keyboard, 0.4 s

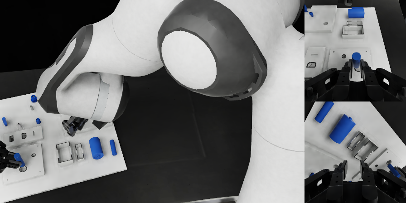R -215 759 588, -39 92 4, -52 -19 -83, 26. L -381 800 507, 68 70 21, 29 1 -96, 15. Camera 858, 0 74 67, 100 0 0

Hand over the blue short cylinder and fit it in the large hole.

R> d31 f9 w5 k4 e14 l7 L> x15
